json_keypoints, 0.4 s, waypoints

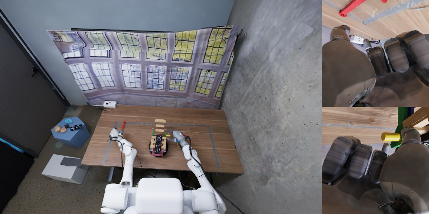R 535 -72 152, 25 54 -81, -97 19 -18, 37, tips -56 -145 233, -51 -190 233, -23 -147 130, -4 -151 127, 16 -156 123. L 611 412 111, 56 0 -83, 17 98 12, 37, tips -70 143 224, -70 190 224, -30 149 127, -9 149 125, 11 154 120. Camera -87 5 1293, 65 0 -76, 2 -100 1
{"right": {"points": [504.3, -135.9, 248.2, 562.4, -77.0, 156.7, 507.0, -66.2, 146.4], "thumb": [-55.5, -144.8, 233.1], "index": [-51.4, -190.2, 233.0], "middle": [-22.7, -147.1, 130.1], "ring": [-4.3, -151.2, 127.4], "little": [15.7, -155.9, 123.4]}, "left": {"points": [544.6, 412.0, 211.1, 616.1, 440.0, 114.7, 606.5, 384.6, 108.1], "thumb": [-69.8, 143.4, 223.8], "index": [-69.8, 190.1, 224.1], "middle": [-30.1, 148.9, 127.2], "ring": [-9.2, 149.2, 124.9], "little": [10.5, 154.3, 120.2]}}

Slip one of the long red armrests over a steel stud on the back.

{"right": {"points": [504.4, -135.7, 248.3, 563.9, -77.0, 157.1, 505.6, -65.6, 146.3], "index": [-51.4, -190.0, 233.0], "ring": [-4.2, -151.2, 127.5]}, "left": {"points": [539.7, 424.7, 170.1, 603.5, 450.6, 67.4, 598.1, 391.8, 66.3], "thumb": [-69.7, 143.9, 223.7]}}
